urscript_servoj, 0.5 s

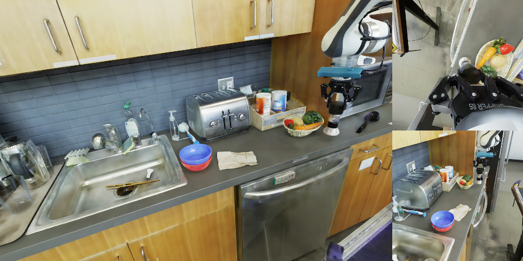R joints -8 3 -26 -137 1 140 44, 413 -273 165, 0 0 -100, 98 19 0, 56. Camera -24 598 493, 83 -37 -42, -46 -88 -12
servoj([-0.1408, 0.0542, -0.4453, -2.3979, 0.0209, 2.4489, 0.7751])
rq_move(91)

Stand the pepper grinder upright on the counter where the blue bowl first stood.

servoj([-0.1354, 0.0268, -0.4417, -2.4107, -0.0026, 2.4386, 0.8066])
rq_move(208)
